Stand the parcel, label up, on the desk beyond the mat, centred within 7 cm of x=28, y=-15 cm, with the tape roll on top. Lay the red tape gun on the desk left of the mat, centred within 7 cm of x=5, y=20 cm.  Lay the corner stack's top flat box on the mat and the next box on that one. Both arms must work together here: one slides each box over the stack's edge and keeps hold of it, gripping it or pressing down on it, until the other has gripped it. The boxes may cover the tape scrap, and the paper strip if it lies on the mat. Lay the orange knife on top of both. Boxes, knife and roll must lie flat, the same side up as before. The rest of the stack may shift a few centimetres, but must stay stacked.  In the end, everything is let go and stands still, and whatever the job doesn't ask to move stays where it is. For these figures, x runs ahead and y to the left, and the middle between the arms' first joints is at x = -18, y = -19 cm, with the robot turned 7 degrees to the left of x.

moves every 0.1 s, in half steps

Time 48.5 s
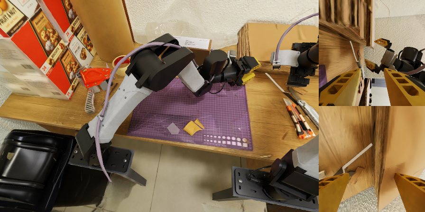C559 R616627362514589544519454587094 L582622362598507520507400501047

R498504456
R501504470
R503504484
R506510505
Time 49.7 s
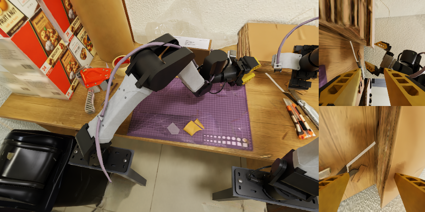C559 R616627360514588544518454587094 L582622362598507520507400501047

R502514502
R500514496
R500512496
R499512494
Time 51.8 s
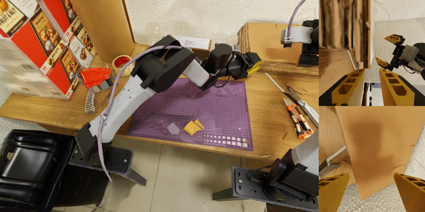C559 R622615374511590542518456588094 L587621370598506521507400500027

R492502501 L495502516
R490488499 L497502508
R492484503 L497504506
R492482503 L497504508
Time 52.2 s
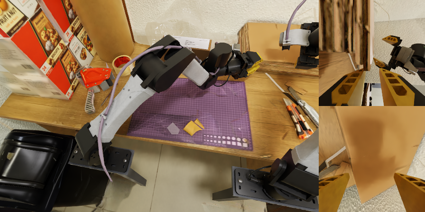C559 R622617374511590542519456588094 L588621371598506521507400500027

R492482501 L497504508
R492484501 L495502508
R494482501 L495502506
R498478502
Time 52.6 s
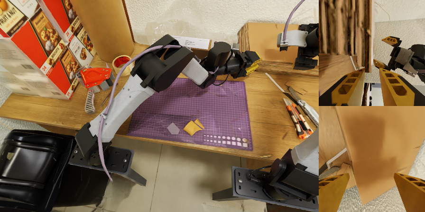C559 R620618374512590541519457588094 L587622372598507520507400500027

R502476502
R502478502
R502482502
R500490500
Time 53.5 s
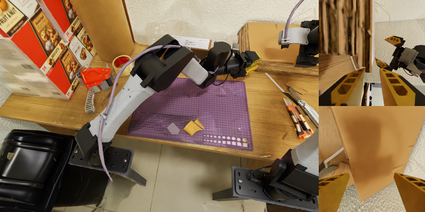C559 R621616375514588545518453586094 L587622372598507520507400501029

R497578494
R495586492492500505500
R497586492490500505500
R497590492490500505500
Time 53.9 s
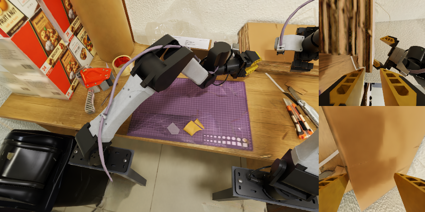C559 R621622375515587548518450585094 L587622372598507520507400501030

R495578488488500505500
R495562488488500505500
R492546477490500505500
R489542465490500505500
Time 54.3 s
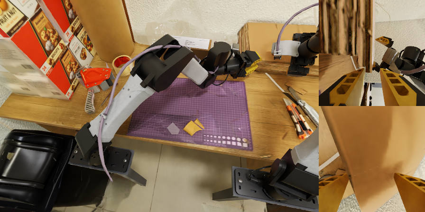C559 R621627374515587546518451586094 L587622372598507520507400501030

R486538451490500505500
R487528445492500505500
R487528439490500505500
R487528439490498505500
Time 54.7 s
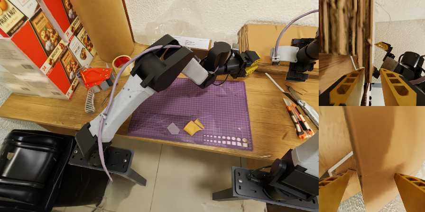C559 R618627369515587546518452586094 L587622372598507520507400501030

R489528439492498505500
R491528439492498505500
R491526441492498505500
R489526443492498505500
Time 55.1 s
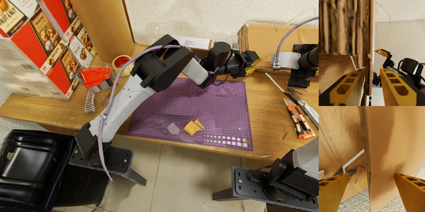C559 R616627361515587546518452586094 L587622372598507520507400501030

R492526457492498505500
R495526470492498505500
R501518492492498505500
R504512504493498507500
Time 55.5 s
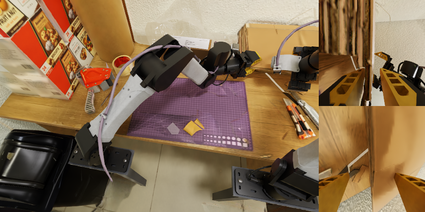C559 R616627358515588546518452586094 L587622372598507520507400501030

R504510504492498505500
R506512505494498505500
R506514505
R506516505
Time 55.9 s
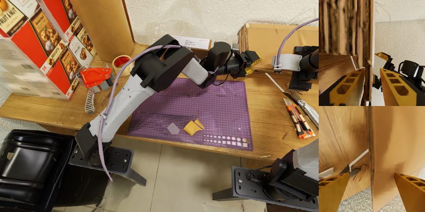C559 R615627358514588544518454587094 L587622372598507520507400501030

R507516507
R507516507
R504514504
R502514498
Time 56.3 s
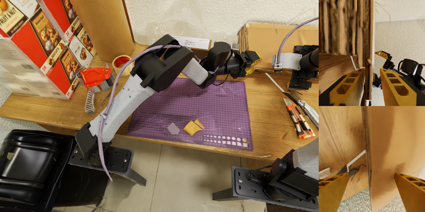C559 R616627359514589544518454587094 L587622372598507520507400501030

R500512496
R500512496
R499512494
R499512494
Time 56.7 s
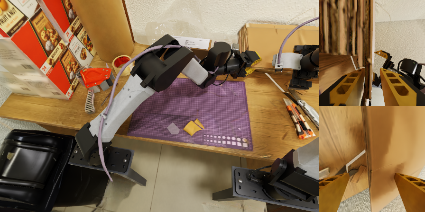C559 R616627360513589545518454587094 L587622372598507520507400501030

R497510494
R497510494
R499510494
R500510496
R499510494
R499510494
R499510494 L500506502502500500488
R499510494 L500510502502500500488
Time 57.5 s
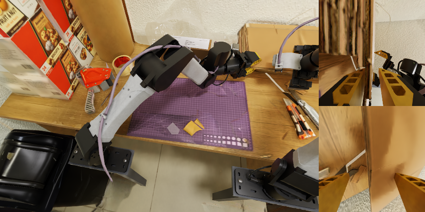C559 R616627360513589545518454587094 L587622372598507520507400502025

R499510494 L500512500502500500475
R499510494 L502504500502500500481
R497510492 L502498498502502500490
R499510492 L500500500502502500490
R499480494 L500500498502502500490
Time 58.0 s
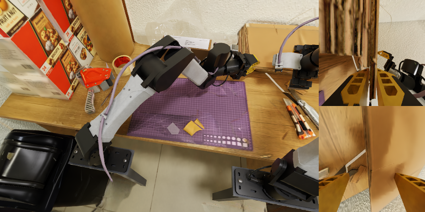C559 R616627360512589545518454587094 L587623372598508521508400502011

R500448496
R500392500502500498500
R505342512510500495500
R513294533521498490500 L497484486502500496491
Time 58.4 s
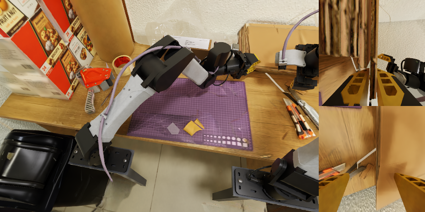C559 R614621355506594532520467592094 L587622372598506520506400501010

R523254554535498483500 L494464474501500490491
R521244556540498480500 L480454431499500492491
R512254547539496483500 L472440390
R505294534533496487500 L458418363
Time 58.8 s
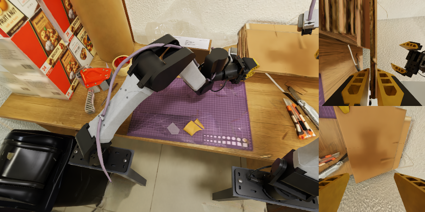C559 R618594361510591539519460589094 L583621365598505521505400500010

R501332530529496489500 L443408356
R496396522522496494500 L412400385499498494491
R493440517516496497500 L386392418501494494491
R489458509512496499500 L370386439503490492491
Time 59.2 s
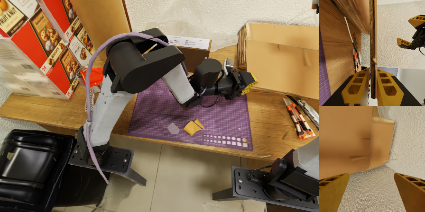C559 R619579364513588545517453587094 L569611339598509516509400502010

R489456507514496497500 L365388445503490492492
R489448507516496497500 L359402448503492494491
R489448507516496497500 L353416451504494496491
R491450507516496497500 L346438463504496502491
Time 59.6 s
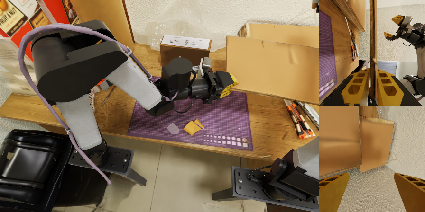C559 R619578365512588547517452586094 L546598330598510519510400502010

R492458503512498497500 L339452472506496505492
R494466499510498495500 L337464476511498507492
R496472496508500495500 L337472476515502507491
R498484498 L341478478515504509491
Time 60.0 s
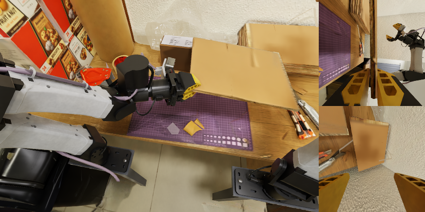C559 R618572365513585551516447584094 L518595328595520524519402504010

L345484473517508509491
R500510502 L379482468518514504491
R500510502 L411482468522518500491
R500510502 L455490468518520498491
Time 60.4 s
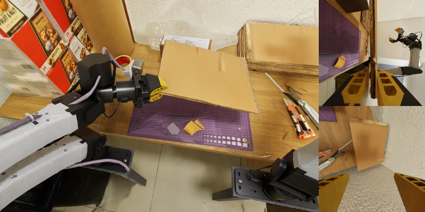C559 R618572365514584552516447583094 L497594327593525526525403503010

R500510502 L484488475516518495491
R500510502 L498488480514514495491
R500510502 L499494488508508497491
R500510502 L497496492506504497491
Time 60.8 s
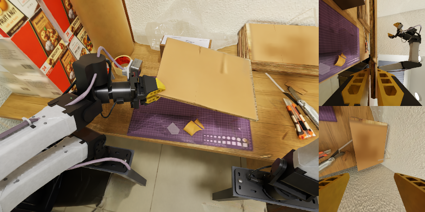C559 R618572365514584552516447583094 L496593325595523521524403498010

R500510502 L497496494
R500508500 L498498496
R500510500
R502510500 L498504500
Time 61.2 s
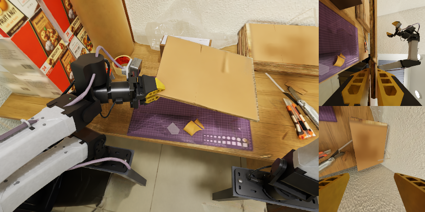C559 R618572365514584552515447583094 L496592324595522521523403495010

R502510500 L498506500
R502510500 L498506500
R502508500 L500504498
R500506498
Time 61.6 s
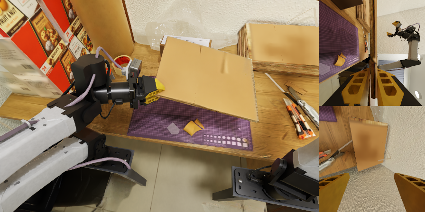C559 R618572365513585551515447583094 L496592324595522521523403495010

R500504498
hold
hold
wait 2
R503522508498500500500 L500528500501500510491
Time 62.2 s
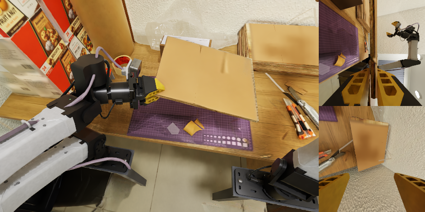C559 R618573365513585551516447584094 L496592324595522521523403495010

R508546517496500500500 L500554500504500522491
R513588531492500503500 L498582502507498532491
R518622541488502503500 L498596504511498537491
R517640539484502505500 L497590506511498531504
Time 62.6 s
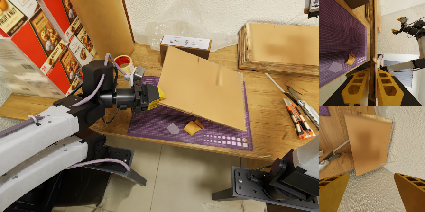C559 R621587371513586549515449585094 L496604323591535521536407494010

R515642533484502505500 L497582506510498525500
R510628521488502503500 L487574509500496526515
R505616512492502503500 L481572508491496533515
R500596502 L477576510487494535519
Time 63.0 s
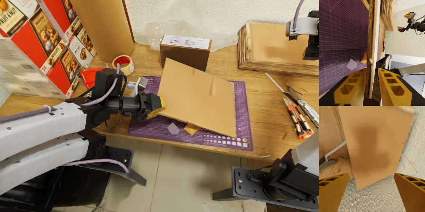C559 R623609375512589544516454587094 L494618323585550519551414500026

R500580498 L479570516489494535510
R500548496 L486564521489494533516
R500522498 L490562523489494533512
R500504500 L484550523492494529513
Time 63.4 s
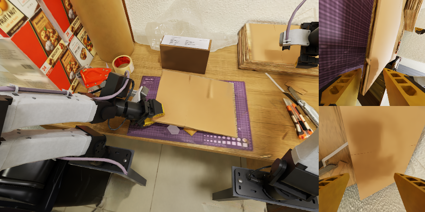C559 R622617375512590543516456588094 L490632322573567514566426511046

L478540520496494524508
L463516517501496514500
L449504512503498508500
L459456514508500501500
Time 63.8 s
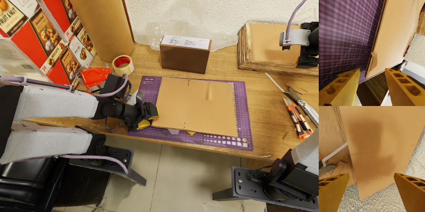C559 R622617375512590543517456588094 L482637321565575512573434519051

L479412512512506497500
L522378526517508488493
L552366540521506484493
L599408536512504477500
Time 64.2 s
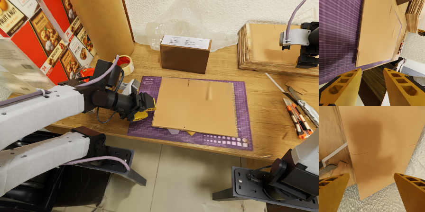C559 R622617375512590543517456588094 L486620324570570516570429508045

L633450529504498472500
R500528502 L649484525492492473500
R502558502 L644508522480486478500
R497578494 L645512528480482478500
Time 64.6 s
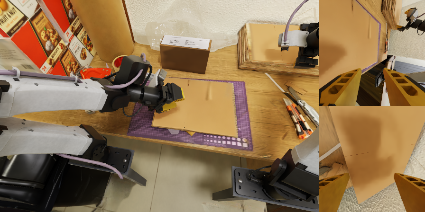C559 R623621377513588545516453587094 L511616328583554515555416498045

R493584487494500505500 L650508535482482477500
R495568488 L654502541486484475500
R495552490 L656502541490486475500
R497532492 L658504540492488475500
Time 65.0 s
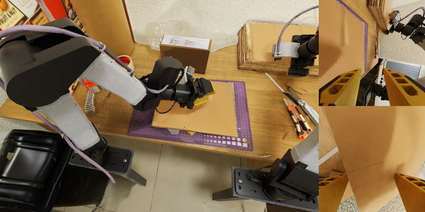C559 R623630376513588546516452586094 L537616333590540516540408500045

R495526488494500503500 L660506538494488472500
R492526473492500505500 L658506540494490472500
R489526461492500505500 L658508540494490472500
R483526447492500505500 L644514558496492472500
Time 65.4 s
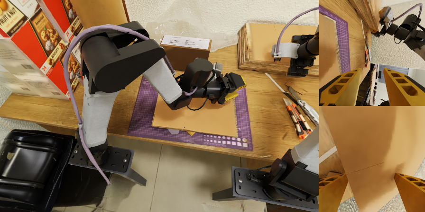C559 R623630377514587548516450585094 L564617339596524517524403500045

R482522435490500505500 L633520571498492474500
R480522427488500505500 L600534592496494478500
R482522427488500505500 L577540602496494480500
R484522427488500505500 L547538602495494484500
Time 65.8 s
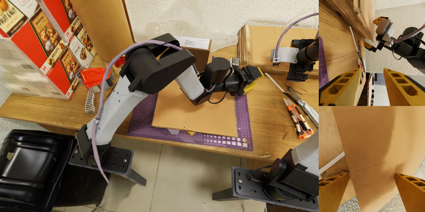C559 R620630371514586548516450585094 L581622352598511519511401499045

R485520425488498505500 L528536594495496488500
R488520427488498505500 L517522557495500492500
R488520429490498505500 L512512525
R491520443490498505500 L509508507
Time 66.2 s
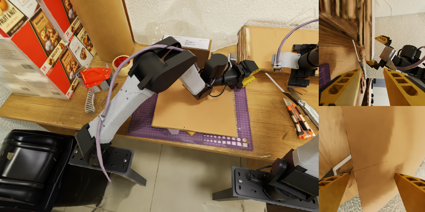C559 R619630365514587548516450585094 L583625361598508521508400499045

R494520454490500505500 L508508503
R498512474490500505500 L506510505
R501506486490500505500 L503512506
R501506486490500505500 L500510504
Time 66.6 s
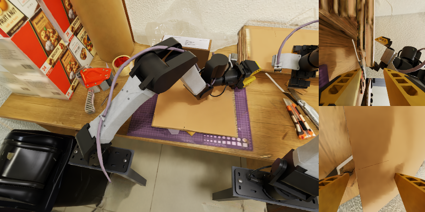C559 R619630363513587547516451586094 L584625361598507519507400500045

R503508488492500503500 L500506504
R503508490494500503500
R503508490494500503500
R503508490494500503500
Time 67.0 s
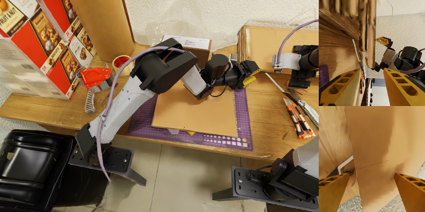C559 R618630363513588546516452586094 L584625361598507519507400501045

R503508490494500503500
R503508490
R503508492
R503508492
